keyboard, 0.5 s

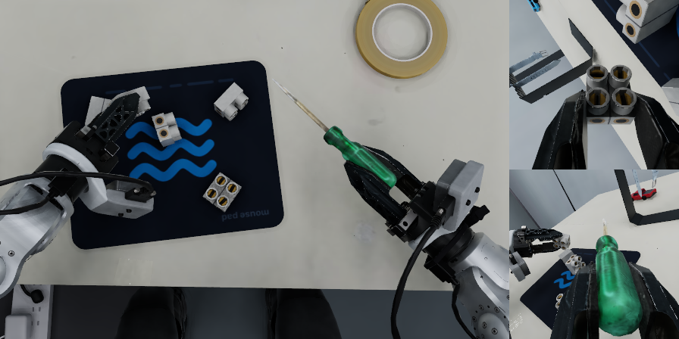R 136 609 94, -72 5 69, 64 42 64, 23. L -119 648 160, 45 45 77, -56 82 -15, 32. Camera 728, 4 99 14, 100 -4 0

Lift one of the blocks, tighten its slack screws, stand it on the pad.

R> a36 f2 w8 x23 L> a1 r8 w37 i5 q10 l17 x32
